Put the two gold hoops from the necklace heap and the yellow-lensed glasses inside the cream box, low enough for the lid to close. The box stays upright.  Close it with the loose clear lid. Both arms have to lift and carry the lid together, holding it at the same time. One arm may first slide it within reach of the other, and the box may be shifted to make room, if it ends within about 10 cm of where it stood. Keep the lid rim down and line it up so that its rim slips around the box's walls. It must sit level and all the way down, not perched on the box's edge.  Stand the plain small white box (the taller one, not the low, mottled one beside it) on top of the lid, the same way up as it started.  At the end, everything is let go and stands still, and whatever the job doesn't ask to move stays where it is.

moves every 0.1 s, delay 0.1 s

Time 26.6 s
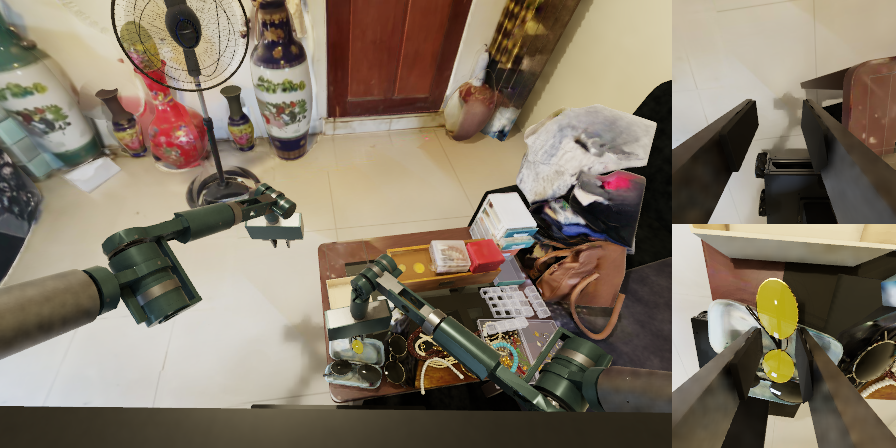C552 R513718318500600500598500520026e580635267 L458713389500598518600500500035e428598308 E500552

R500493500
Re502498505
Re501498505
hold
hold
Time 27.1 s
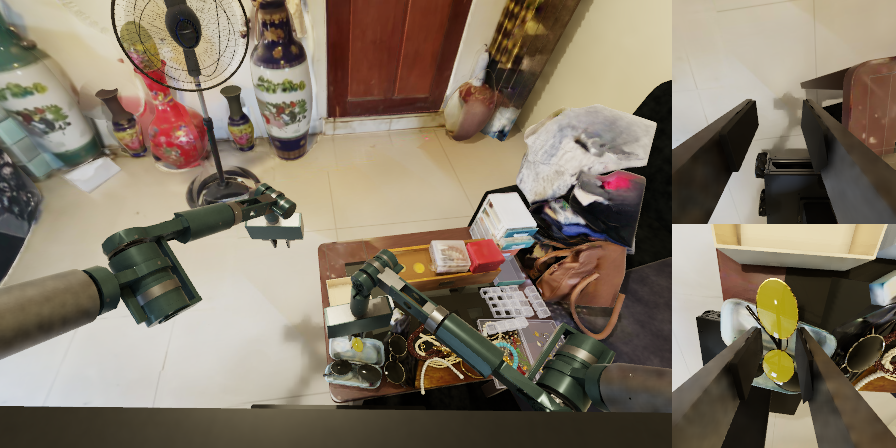C552 R513715318500600500598500520026e581634268 L458713389500598518600500500035e428598308 E500552

hold
R497501511501500501500e495498504
R490500538504502504500e485492510
R483499561506503508500e475486515
R479497567507503510500e471482517
R481497555506503508500e473482515
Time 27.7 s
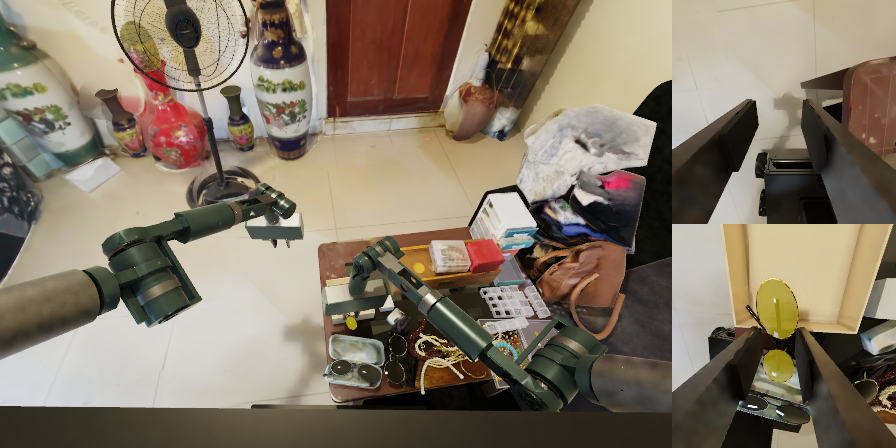C552 R507715340490599509598508518026e574630272 L458713389500598518600500500035e428598308 E500552

R486498533504502505500e482487510
R493499511e493495504
R498500501
hold
hold
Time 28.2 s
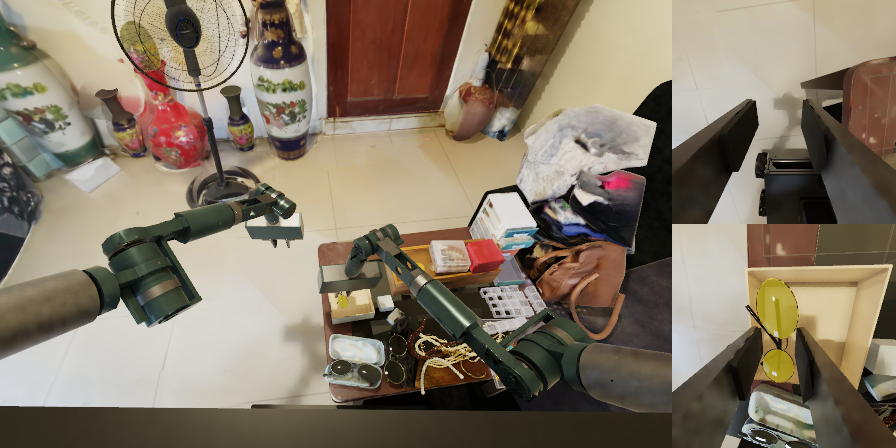C552 R504714348486598513598512517026e568626276 L458713389500598518600500500035e428598308 E500552

hold
R500507500
R500513500
R500516499
R499517500
R500516499e501494510
R500513500e502493511
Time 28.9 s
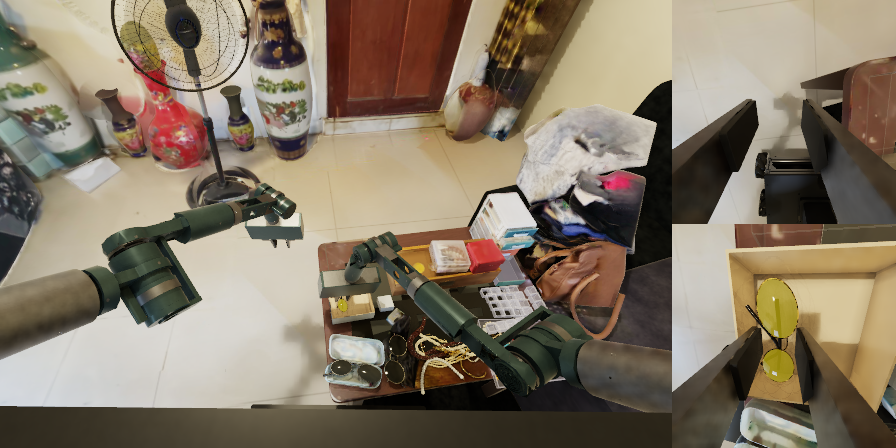C552 R503722348485598512598512516026e567624277 L458713389500598518600500500035e428598308 E500552

R501511501
R501511501
R500507500500500500514
R500502500500500500508
hold
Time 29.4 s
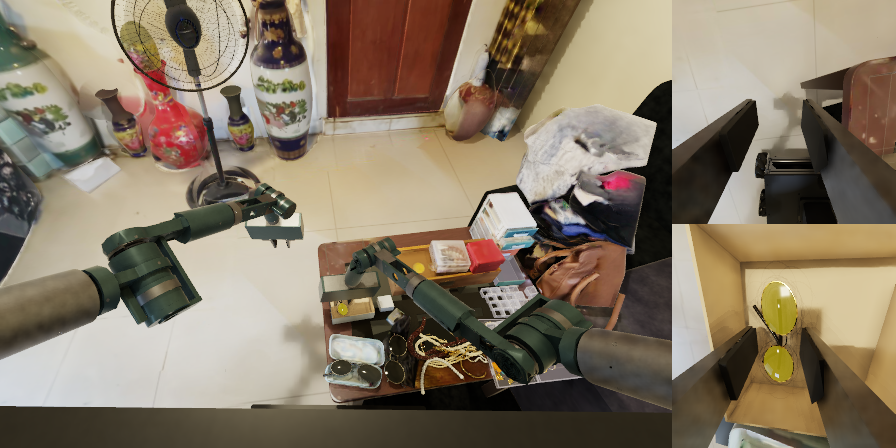C552 R504727348486598512598512516036e567622280 L458713389500598518600500500035e428598308 E500552

hold
hold
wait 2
R500494500
R500487500
R499485501
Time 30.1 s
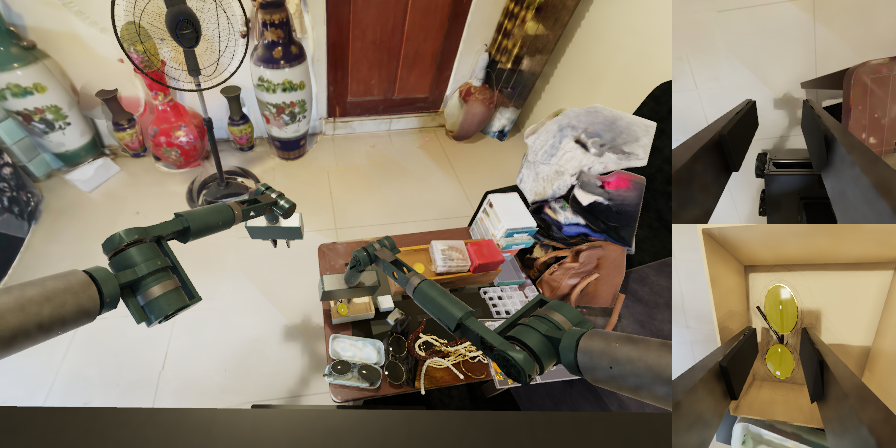C552 R504724348486598512598512517034e567623280 L458713389500598518600500500035e428598308 E500552

R500486500e510503502
R500488500500500500495e510501504
R502490501500500500495
R500479501500500500494
R500470500500500500495
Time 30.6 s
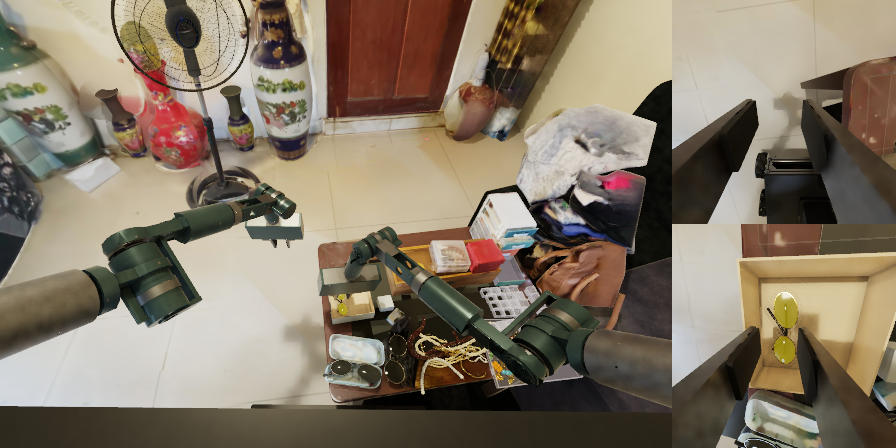C552 R504715348486598512598512516026e572624280 L458713389500598518600500500035e428598308 E500552

R500467501
R501468501
R500477501e510497508
R499486501e509496509
R501494502
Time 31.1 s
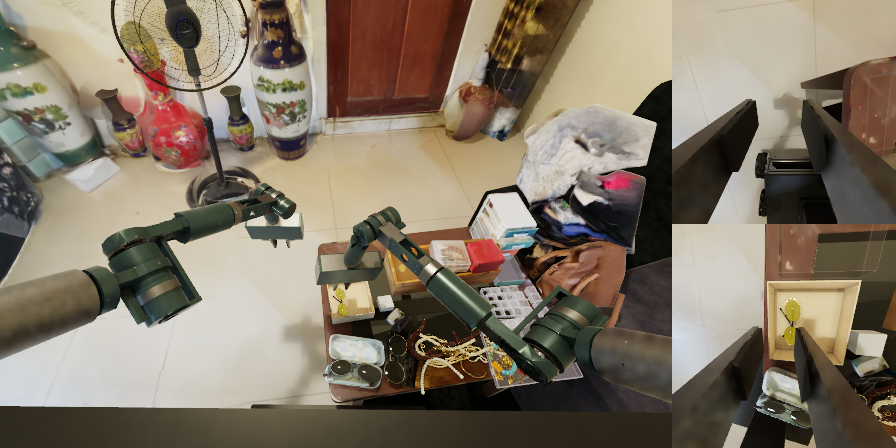C552 R504702348486598512598512516025e576625281 L458713389500598518600500500035e428598308 E500552

hold
hold
hold
R501501498499502501500e501503497
R502502492497506504500e502510489
R506505485494513507500e504518477
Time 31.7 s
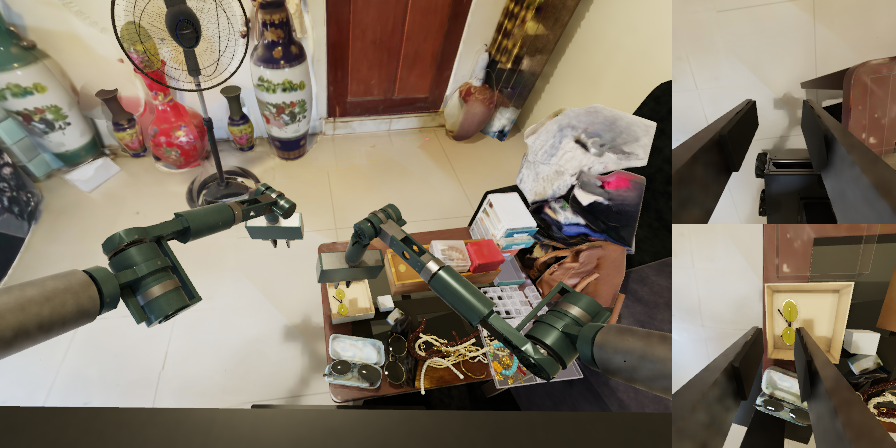C552 R504701347484598511598515513025e577627278 L458713389500598518600500500035e428598308 E500552

R515510480492520509500e506525466
R529513477490526509500e508529455
R547518474489531508500e510529446
R566523470489535505500e511528438
R586528463489538501500e512524433
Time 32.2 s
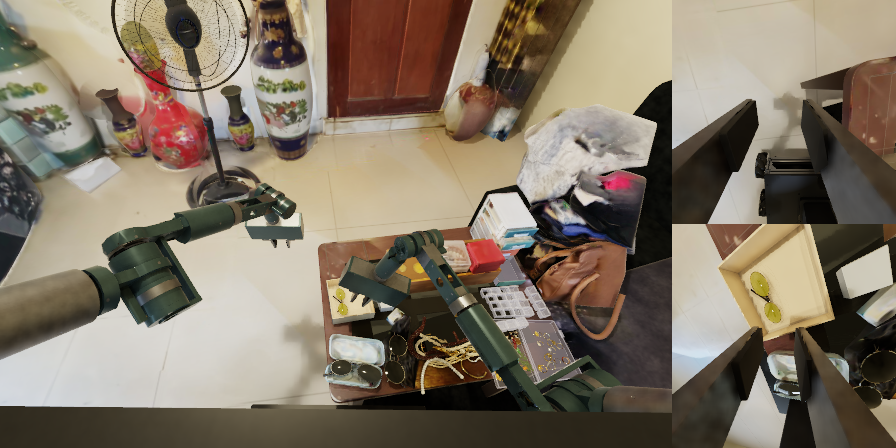C552 R523707335474596506588526460025e581639255 L458713389500598518600500500035e428598308 E500552

R600529455489538497500e513518431
R609526446490536493500e514511432
R609519441491534490500e513506435
R601512439493529488500e512501441
R586505444494523488500e511497451
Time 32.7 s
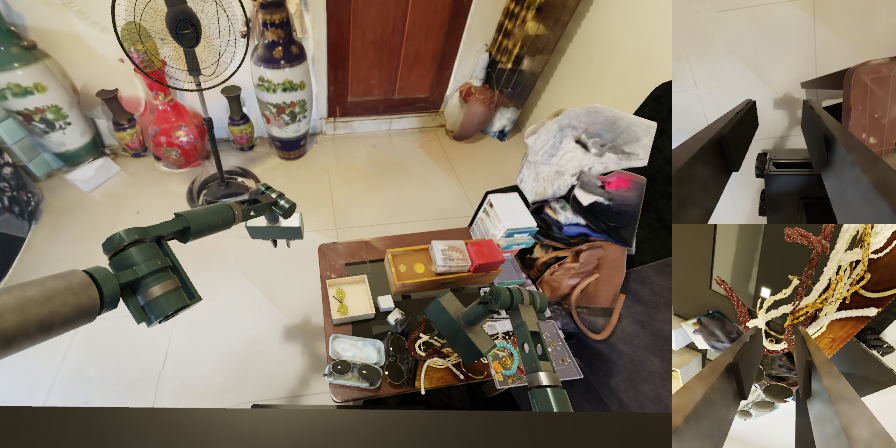C552 R576717308490599503547507412025e587645224 L458713389500598518600500500035e428598308 E500552

R565500455496517490500e508496463
R538499473498509494500e505497478
R514500488499503498500e502499491
R503500498
hold
